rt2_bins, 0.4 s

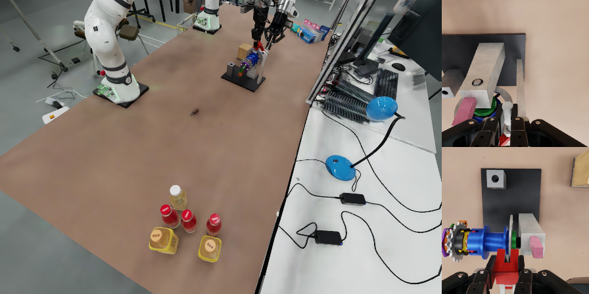R 568 -1 254, 9 0 -100, 8 100 1, 31. L 628 54 222, -6 -48 -87, 99 -11 0, 13. Camera 834 -1081 767, -20 53 -83, 89 44 6

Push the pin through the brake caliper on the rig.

0 128 128 128 128 128 128 253 128 128 128 128 128 128 254
